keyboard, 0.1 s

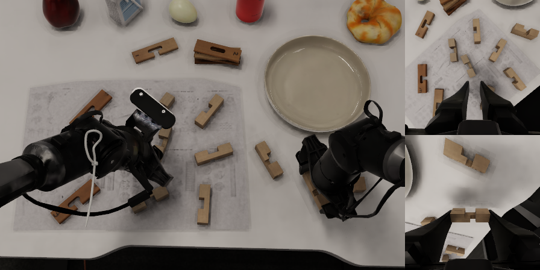R 211 812 221, -3 100 -1, 38 0 -93, 69. L -82 778 271, 22 94 27, 76 1 -65, 20. Camera 859, 1 93 37, 100 -1 0

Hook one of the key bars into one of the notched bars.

R> x12 L> a1 w3 k2 q3 j1 z16
